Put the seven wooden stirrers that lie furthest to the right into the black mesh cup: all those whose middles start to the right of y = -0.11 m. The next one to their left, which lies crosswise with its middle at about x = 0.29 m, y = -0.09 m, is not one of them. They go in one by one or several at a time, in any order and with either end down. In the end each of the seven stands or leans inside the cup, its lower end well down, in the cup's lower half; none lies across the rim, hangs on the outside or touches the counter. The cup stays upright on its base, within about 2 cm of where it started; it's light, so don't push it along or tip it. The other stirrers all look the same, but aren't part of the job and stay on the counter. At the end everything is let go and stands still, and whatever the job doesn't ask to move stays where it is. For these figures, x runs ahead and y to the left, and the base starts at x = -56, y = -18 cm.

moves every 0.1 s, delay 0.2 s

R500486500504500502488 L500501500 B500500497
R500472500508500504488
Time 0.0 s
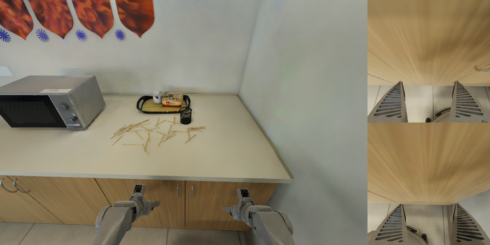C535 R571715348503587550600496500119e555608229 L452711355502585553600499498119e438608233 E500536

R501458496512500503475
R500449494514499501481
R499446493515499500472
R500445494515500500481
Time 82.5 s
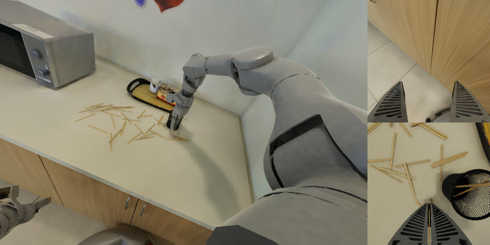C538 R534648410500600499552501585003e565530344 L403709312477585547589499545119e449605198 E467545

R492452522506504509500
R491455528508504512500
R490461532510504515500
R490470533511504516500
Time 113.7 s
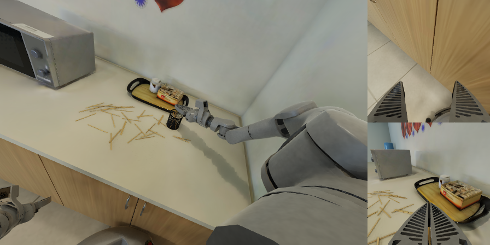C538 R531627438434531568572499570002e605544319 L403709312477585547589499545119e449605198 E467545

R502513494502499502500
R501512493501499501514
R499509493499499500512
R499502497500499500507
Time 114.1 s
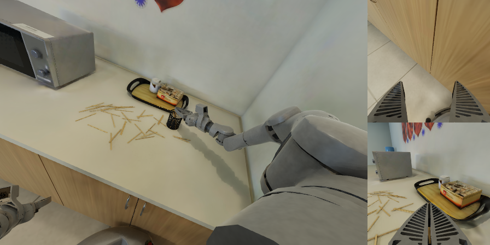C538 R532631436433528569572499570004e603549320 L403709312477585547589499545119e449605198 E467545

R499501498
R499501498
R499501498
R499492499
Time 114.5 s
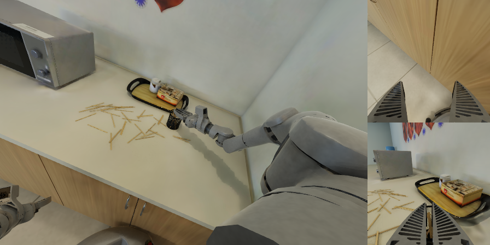C538 R532632436433528569571499570012e603549320 L403709312477585547589499545119e449605198 E467545

R500484499
R502482501497499497500e510474497
R503484501494498494500e511469495
R499474502493496491500
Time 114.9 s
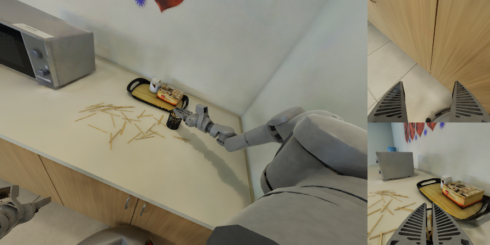C538 R532631434432530567570499571012e604546319 L403709312477585547589499545119e449605198 E467545

R502475497491495489500
R504472497491495489500
R501471496491494490500
R500472495492494489500e503494494
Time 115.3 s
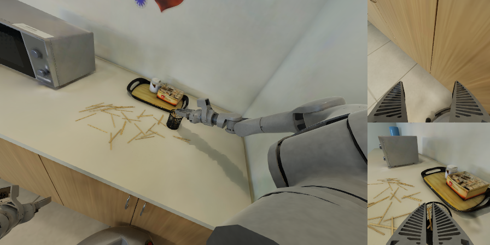C538 R533628429434550556564499577012e609535314 L403709312477585547589499545119e449605198 E467545

R501476493492493488500e499492501
R502481489491493488500
R504485487491493486500
R504486486492492485500
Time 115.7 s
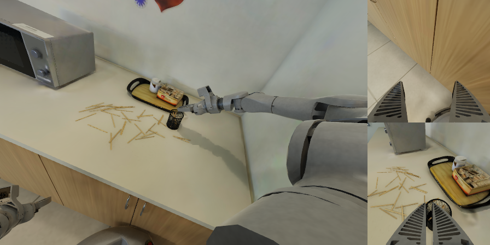C538 R535621424439568541556500583012e610530313 L403709312477585547589499545119e449605198 E467545

R505488485492492485500e487475518
R505488486493492485500e484477519
R509496481492492484500
R508493483493492483500
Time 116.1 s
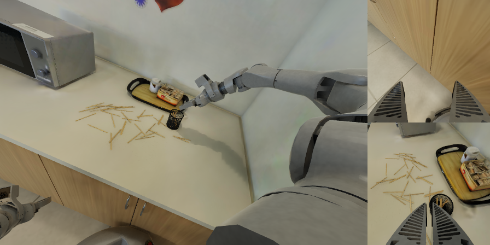C538 R536615418451583526546500589012e606519320 L403709312477585547589499545119e449605198 E467545

R507490485493492483500
R508491485494492483500e475482518
R508492486495492482500e475487517
R508495481494493483500
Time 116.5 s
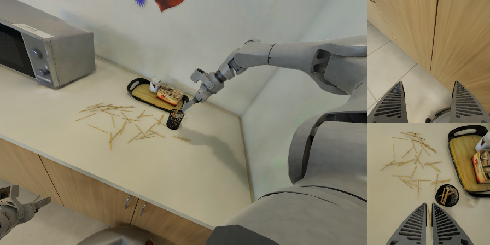C538 R538611411469594512536500593012e597508327 L403709312477585547589499545119e449605198 E467545

R508494482494492483500
R507492486496493484500
R507494489497494486500
R505498493498497492500
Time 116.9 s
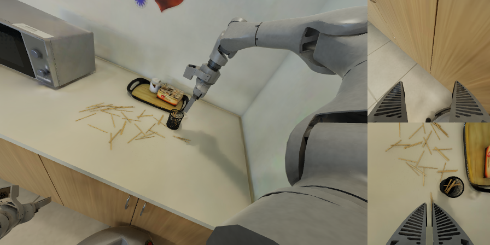C538 R540608404490600502525500597012e587502333 L403709312477585547589499545119e449605198 E467545

R504501498499500497500
R504501500
R503501500
R503501499
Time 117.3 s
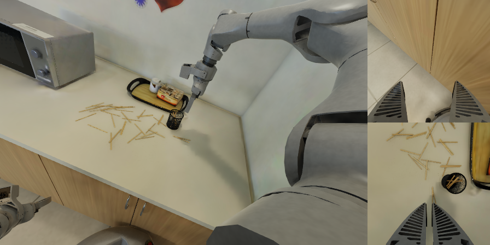C538 R541606402499600500521500598012e581498334 L403709312477585547589499545119e449605198 E467545

R503501499
R502501500
hold
hold
